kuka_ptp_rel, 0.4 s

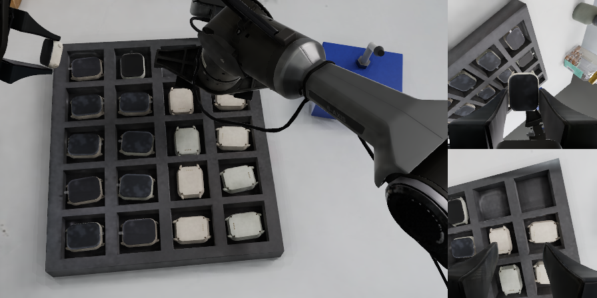R joints 24 118 -90 -11 49 54, 383 -16 97, 34 10 -94, -12 -98 -15, 52. L joints 14 100 -68 -49 57 -30, 386 207 158, 31 -59 -74, 80 -26 55, 37. Camera -10 0 724, 41 -5 -91, -1 -100 5

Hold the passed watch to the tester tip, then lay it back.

R: PTP_REL {A1 -16.73, A2 -11.57, A3 13.47, A4 33.82, A5 5.75, A6 -9.75}
R: GRIP(52.6)
L: PTP_REL {A1 -7.15, A2 0.69, A3 -0.06, A4 -10.21, A5 -0.44, A6 1.31}
L: GRIP(26.5)
